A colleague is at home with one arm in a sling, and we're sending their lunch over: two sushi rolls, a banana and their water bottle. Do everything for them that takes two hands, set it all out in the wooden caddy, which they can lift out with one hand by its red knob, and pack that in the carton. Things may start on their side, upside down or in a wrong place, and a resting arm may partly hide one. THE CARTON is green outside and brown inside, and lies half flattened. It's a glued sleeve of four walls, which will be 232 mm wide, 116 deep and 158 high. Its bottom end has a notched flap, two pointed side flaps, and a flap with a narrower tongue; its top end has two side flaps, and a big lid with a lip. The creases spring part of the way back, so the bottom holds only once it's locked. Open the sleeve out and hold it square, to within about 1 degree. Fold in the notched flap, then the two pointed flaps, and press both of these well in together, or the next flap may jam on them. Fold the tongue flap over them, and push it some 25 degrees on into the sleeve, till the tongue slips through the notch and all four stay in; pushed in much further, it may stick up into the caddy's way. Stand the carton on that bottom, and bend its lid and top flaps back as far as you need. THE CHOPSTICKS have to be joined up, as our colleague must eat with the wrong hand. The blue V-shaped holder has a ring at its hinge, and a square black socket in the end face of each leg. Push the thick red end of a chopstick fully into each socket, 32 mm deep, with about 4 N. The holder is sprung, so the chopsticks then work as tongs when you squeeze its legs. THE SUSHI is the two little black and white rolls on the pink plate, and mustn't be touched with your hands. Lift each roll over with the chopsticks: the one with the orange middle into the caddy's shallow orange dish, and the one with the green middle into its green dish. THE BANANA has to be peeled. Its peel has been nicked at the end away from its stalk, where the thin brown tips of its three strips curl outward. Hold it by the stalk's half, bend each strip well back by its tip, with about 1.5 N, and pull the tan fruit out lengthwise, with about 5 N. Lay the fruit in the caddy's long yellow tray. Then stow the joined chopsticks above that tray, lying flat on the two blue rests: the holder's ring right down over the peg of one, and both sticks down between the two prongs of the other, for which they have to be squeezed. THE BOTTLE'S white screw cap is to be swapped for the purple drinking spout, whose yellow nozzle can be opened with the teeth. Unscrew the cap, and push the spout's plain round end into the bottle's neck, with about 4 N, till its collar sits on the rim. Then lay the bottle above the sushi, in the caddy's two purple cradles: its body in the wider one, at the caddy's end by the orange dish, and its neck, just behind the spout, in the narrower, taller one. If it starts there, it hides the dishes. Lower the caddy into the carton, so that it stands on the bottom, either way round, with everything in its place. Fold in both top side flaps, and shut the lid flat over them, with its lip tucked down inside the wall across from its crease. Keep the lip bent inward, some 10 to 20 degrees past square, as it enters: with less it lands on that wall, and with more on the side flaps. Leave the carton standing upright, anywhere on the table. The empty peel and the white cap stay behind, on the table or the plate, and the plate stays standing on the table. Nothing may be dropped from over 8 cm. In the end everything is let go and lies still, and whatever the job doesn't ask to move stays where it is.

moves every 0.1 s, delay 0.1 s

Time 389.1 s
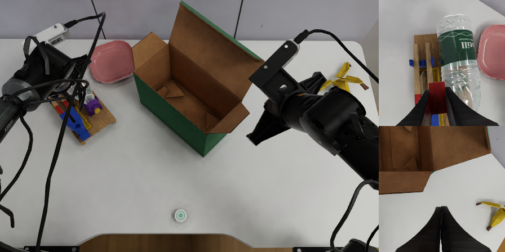C567 R541644325493584554573467559000 L424677355473590534576498565016

L496499502503495503490
L497500501503496503490
L497497501503498503490
L497495503503499503490
